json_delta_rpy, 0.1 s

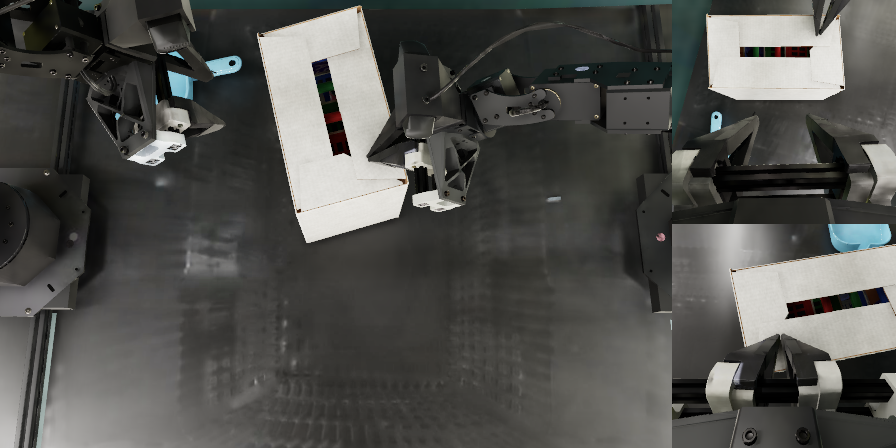R 72 -21 172, -2 73 -69, 100 4 1, 0. L 96 155 273, 15 -55 -82, -96 -26 1, 49. Camera -165 8 802, 24 3 -97, 1 -100 -3

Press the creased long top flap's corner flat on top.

{"right": {"position": {"x": 0.6, "y": 0.1, "z": 1.0}, "rotation": {"roll": -0.1, "pitch": 0.1, "yaw": 0.0}}, "left": {"position": {"x": -0.3, "y": 0.3, "z": -0.1}, "grip": 0.74}}
